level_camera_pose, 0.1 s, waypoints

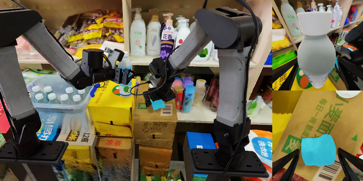R 99 473 639, -14 92 38, 93 -1 36, 98. L -50 316 670, 64 21 74, 76 0 -65, 98. Camera 683, 0 54 84, 100 0 0
R525618410486592538593499536098 L488579417564521574576500435098

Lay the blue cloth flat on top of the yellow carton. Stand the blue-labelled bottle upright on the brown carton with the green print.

R525618410485592537593500536098 L488577419564520574576499435098
